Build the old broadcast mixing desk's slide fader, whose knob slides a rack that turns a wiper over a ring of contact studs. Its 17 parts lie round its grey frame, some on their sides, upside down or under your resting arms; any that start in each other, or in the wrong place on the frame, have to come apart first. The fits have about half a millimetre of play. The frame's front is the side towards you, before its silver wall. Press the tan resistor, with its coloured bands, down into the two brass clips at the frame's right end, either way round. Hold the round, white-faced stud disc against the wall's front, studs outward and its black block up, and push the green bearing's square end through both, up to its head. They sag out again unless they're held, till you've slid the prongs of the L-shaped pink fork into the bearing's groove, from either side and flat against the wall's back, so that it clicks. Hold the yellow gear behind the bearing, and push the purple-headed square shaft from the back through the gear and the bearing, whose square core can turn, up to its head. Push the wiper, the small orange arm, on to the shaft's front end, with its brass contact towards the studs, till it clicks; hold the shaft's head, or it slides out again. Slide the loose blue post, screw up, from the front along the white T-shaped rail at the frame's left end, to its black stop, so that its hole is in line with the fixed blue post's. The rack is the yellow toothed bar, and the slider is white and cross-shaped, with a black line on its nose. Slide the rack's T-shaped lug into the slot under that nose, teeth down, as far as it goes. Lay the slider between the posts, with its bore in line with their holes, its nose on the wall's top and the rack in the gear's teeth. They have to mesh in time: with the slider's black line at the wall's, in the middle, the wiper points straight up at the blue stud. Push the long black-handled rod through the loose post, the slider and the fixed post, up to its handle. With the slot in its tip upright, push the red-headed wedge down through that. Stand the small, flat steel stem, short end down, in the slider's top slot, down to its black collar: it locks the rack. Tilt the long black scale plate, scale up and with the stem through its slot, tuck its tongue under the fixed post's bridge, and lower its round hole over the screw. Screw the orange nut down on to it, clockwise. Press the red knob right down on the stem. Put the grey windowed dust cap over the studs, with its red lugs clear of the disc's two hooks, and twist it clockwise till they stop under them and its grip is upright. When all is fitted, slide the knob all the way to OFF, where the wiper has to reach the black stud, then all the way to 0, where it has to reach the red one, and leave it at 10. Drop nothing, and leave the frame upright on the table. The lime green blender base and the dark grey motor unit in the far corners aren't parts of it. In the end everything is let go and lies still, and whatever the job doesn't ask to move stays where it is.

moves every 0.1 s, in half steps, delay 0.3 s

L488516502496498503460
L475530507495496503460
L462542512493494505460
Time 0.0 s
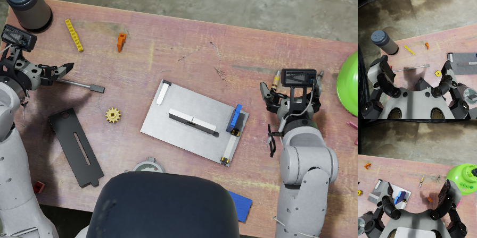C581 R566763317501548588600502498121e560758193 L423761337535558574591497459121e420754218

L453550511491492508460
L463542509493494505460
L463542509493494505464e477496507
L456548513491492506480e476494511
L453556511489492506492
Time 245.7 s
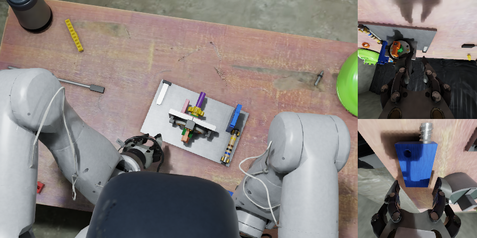C581 R545822239494600504537498593089e554685271 L483799285528583548408510537019e435680288

R502504498
R500502498500500500460
R500502498500500500460
R500500498498500500460
R500500500500500500460
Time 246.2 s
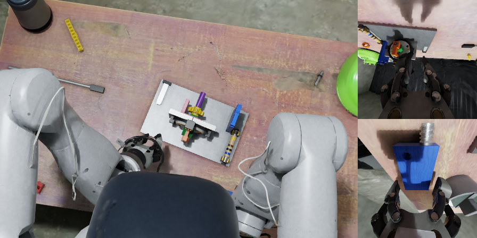C581 R545824239494600504537498593076e554687271 L483799285528583548408510537019e435680288

R500500500500500500460
R500502498500500500460
hold
hold
hold
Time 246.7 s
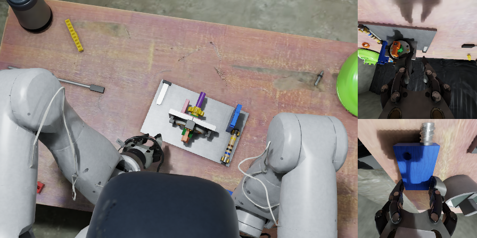C581 R545824239494600504537498593067e554686271 L483799285528583548408510537019e435678288

hold
R500480498 L500480500500500500519
R500462500 L500458498500500498519
R491456518501492504490 L502438500499500496513
R486460531501486504490 L502428500497500495500
R486468533503488504490 L502438500499498494500
R481466540503482505490e498452492 L505454497497496486500
R475462550503476505490 L508462490493496477500
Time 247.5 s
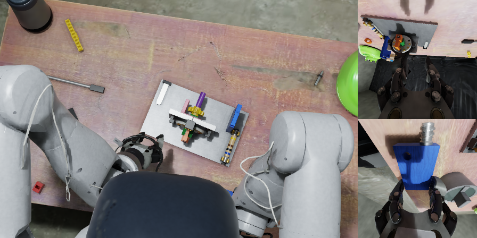C581 R544817241492600503534499594067e553680270 L483790285530583547408512537038e432673288

R478464553505480505490 L505470493494496481500e452488493
R478464553505478505490 L502484491492496481500
R477462558503476505490e503452485 L508490488491496475500
R477464558505478505490e511458486 L502496489492494479500
R477462558505480507490 L502498487492494481500
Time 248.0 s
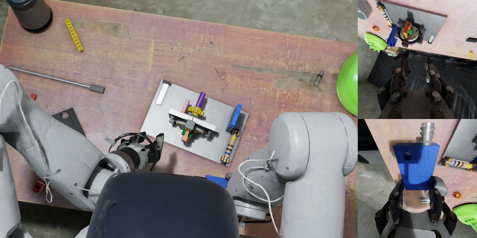C581 R539809251487599503517499598067e551668268 L486780283541579545410528533038e422665286

R474460556504478507490 L506498487491496477500
R477464558505480505490 L504500487492496479500
R475464558505478505490 L500502490492494479500
R473460558505476507490e513472485 L504500489491494477500
R477462558505478507490e520476488 L502504489492494481500
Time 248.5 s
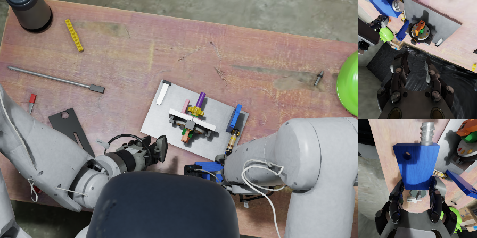C581 R532799266480598501495498600067e551656264 L489777280557571541418551527038e413670285

R476462556504480507490 L504504489492496479500
R473460558505478507490 L506502487491496475500
R476464554505480505490 L502504489492494481500
R477466549503482505490 L504506489489494478500
R477468547503482505490e509492494 L507504486490494471500e469548490
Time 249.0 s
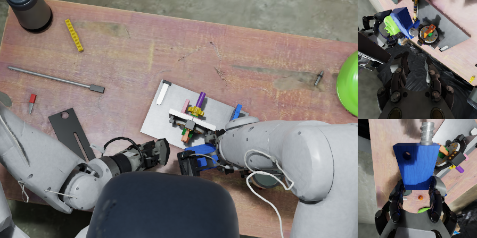C581 R525790279474597498474495596067e552651261 L492776277571559539431569520038e407677284

R485478536505488503490e512496498 L500508490493496483500e476536491
R488484523503492504490 L504506489492494479500
R491486518500492502490 L512498487490494469500
R493490516 L507506482488494468500
R495494507 L509506486489492467500
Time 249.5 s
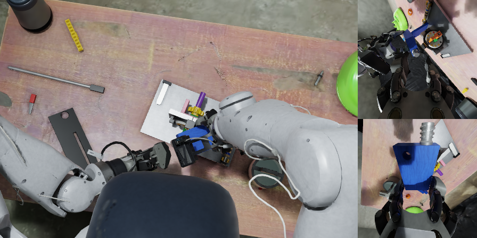C581 R520784288471596496461492592067e553648260 L495775275580545539447584512038e402687282

L514508487488492472500
L516508491489496476500
L513506493495498483500
L510506500498498492500
L513504502
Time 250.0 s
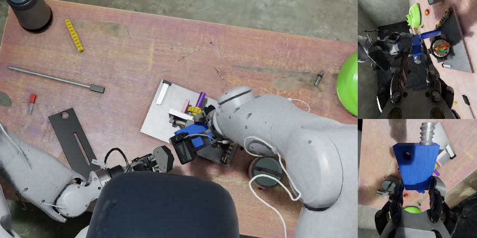C581 R520783290471596496460492591067e553648260 L498775272588527540470595501038e400698280

L513502506
L513502504
L513502504
L508502500
L504502499
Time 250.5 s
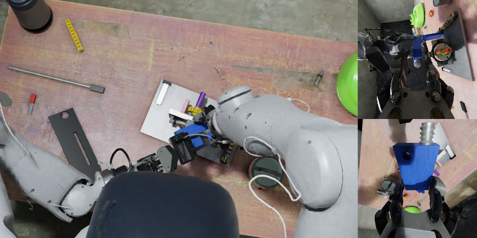C581 R519782290471596496460491591067e553648259 L501776273588523541476597499038e402703279

hold
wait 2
L513502504
L524504509498500498500
L527504511
L524504509
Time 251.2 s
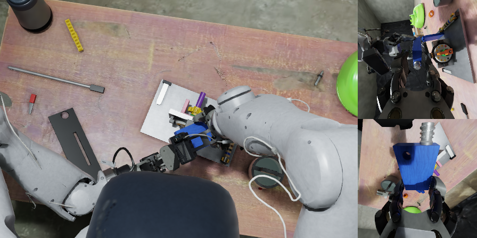C581 R519782290471596496460492591067e553648259 L503777273588523541475597499038e404704280

L522504510
L522504510
L522504510
L524504509
L524504509
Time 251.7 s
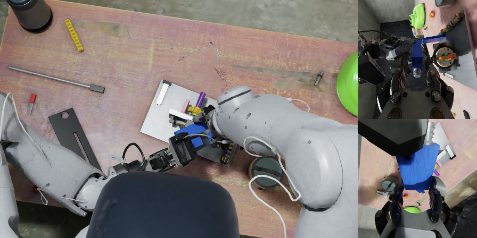C581 R519782290471596496460492591067e553648259 L509778276589523541476597498038e408705281

L522504510e506508499
L513502506e500506498
L511502506
L511504506
L513502506
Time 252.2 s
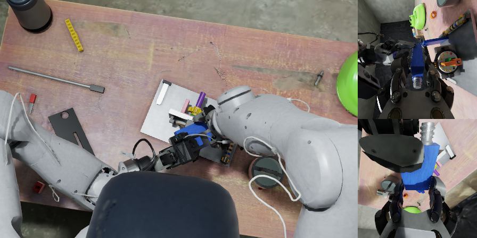C581 R519782290471596496460492591067e553648259 L514779279589522540477597498038e411706282

L509502502
L509502502
L511504504
L513502506
L509502502
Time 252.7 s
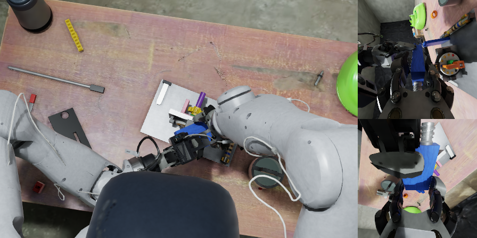C581 R519782290471596496460492591067e553648259 L516779280589522541476597498038e413707282

hold
hold
L500500500498500500462
L500500500498500500462
L500498500500500500472
